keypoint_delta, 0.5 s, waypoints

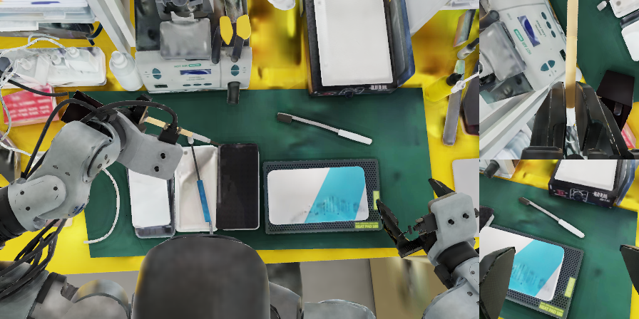R 273 671 30, -30 59 75, 94 4 35, 82. L -121 646 141, 21 89 41, -44 46 -77, 8. Camera 854, 3 99 12, 100 -3 0

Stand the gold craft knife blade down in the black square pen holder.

R500500500 L466471492397458565402471547
